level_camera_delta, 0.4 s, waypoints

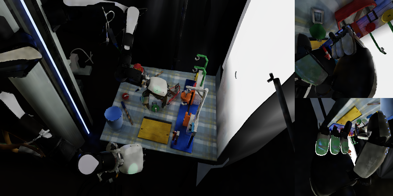R -94 704 300, -16 45 88, -93 -36 1, 46, tips 49 113 70, 59 48 82, 27 85 -4, 45 78 -12, 57 81 -32. L 43 783 547, 8 77 -63, 99 -2 10, 56, tips 35 -114 75, 40 -36 83, 18 -76 6, 34 -76 -8, 48 -75 -21. Camera 815, 0 79 61, 100 0 0

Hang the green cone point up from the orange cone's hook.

R500500500500500500506t500499500i500501500r500500500 L500513500500500500498t500500500i500499500
